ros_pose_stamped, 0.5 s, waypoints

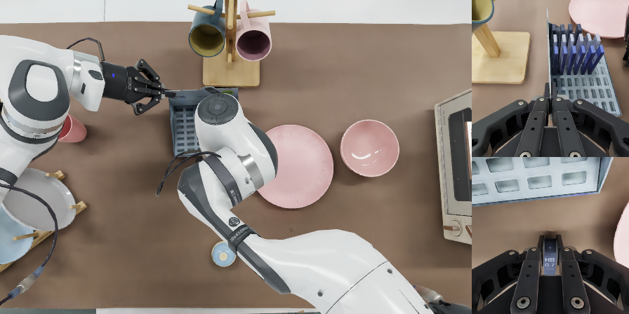R 487 31 24, -26 2 -97, -7 -100 0, 18. L 680 157 129, 0 -77 -64, -100 -1 0, 3. Camera 439 -1 854, 12 0 -99, -1 -100 0
right_pose: {position: {x: 0.4875, y: 0.0315, z: 0.0243}, orientation: {x: -0.991, y: 0.034, z: 0.131, w: 0.007}}
right_gripper: {position: 0.0175}
left_pose: {position: {x: 0.6804, y: 0.1569, z: 0.1287}, orientation: {x: 0.642, y: -0.637, z: 0.302, w: 0.301}}
left_gripper: {position: 0.0033}

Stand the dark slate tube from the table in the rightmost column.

right_pose: {position: {x: 0.4810, y: 0.0344, z: 0.0906}, orientation: {x: -0.999, y: -0.018, z: -0.027, w: -0.016}}
right_gripper: {position: 0.0003}
left_pose: {position: {x: 0.6822, y: 0.1601, z: 0.1269}, orientation: {x: 0.644, y: -0.637, z: 0.297, w: 0.301}}
left_gripper: {position: 0.0001}
